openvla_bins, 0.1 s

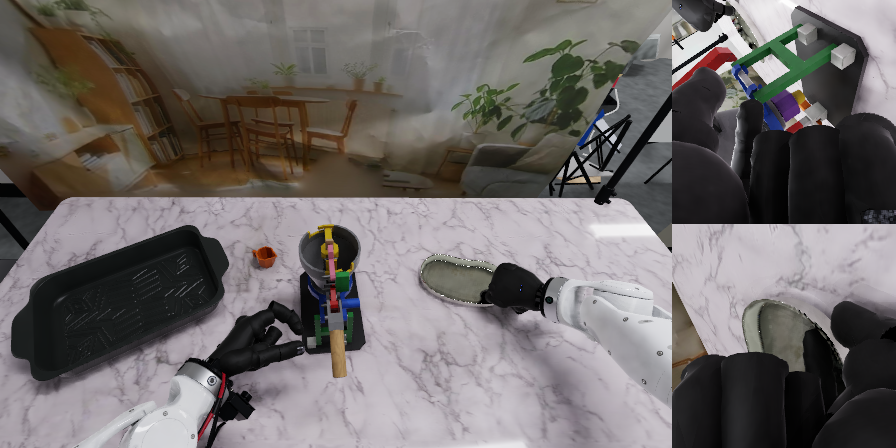R 366 165 799, 18 53 83, 67 55 -50, 13, tips -12 -136 183, 2 -159 189, -24 -135 99, -2 -129 88, 10 -129 84. L -60 188 603, 99 -6 9, -10 -44 89, 20, tips -11 142 196, 0 163 186, -23 135 90, -9 132 79, 7 126 76. Camera 705, 1 -68 -73

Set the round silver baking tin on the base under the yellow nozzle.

128 128 128 128 128 128 16 128 128 128 128 129 127 128 128 128 128 128 128 128 128 128 128 128 128 128 128 128 64 128 128 128 128 128 128 128 128 128 128 128 128 128 128 128
